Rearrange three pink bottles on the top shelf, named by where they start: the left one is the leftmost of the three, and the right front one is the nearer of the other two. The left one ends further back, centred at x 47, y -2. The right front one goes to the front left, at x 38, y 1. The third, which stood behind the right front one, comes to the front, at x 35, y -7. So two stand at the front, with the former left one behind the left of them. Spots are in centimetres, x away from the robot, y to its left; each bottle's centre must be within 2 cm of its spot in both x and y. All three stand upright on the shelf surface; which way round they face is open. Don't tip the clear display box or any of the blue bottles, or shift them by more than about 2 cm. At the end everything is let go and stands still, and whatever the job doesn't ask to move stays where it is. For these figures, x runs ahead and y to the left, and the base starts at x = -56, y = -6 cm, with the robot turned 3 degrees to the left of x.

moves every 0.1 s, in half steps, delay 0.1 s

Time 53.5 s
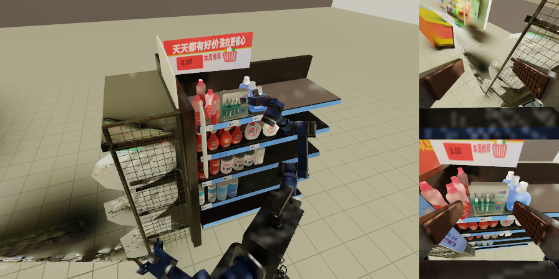C539 R552652534478539589597499524076 L427735360425534557548470582075 E500502

B517510507
B517510507
B517510507
B516511507
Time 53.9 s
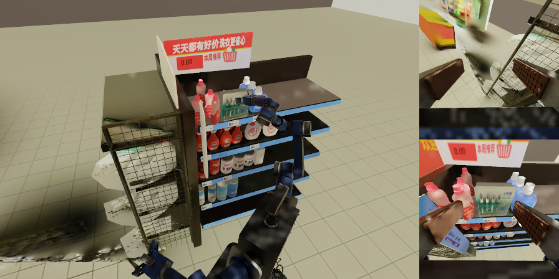C539 R546652534477539589597499526076 L422735359424534556547470583075 E500502

B516511507
B516511507
B517511507
B517511507
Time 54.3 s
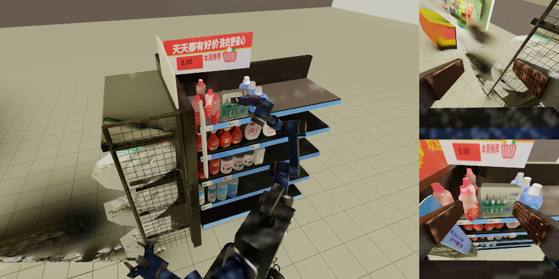C539 R539652534476539589596499527076 L418735357423534555546470584075 E500502

B517511507
B516510507
B516510506
B516510506
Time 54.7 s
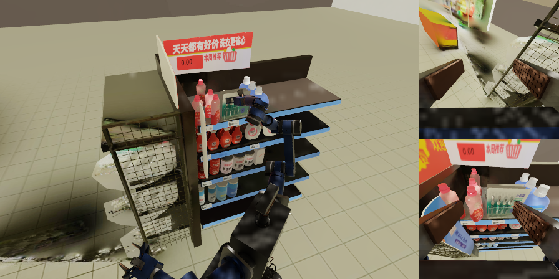C539 R532652534474539588596499528076 L413735356423534554545470584075 E500502

B516510507
B517511507
B517511507
B517511507
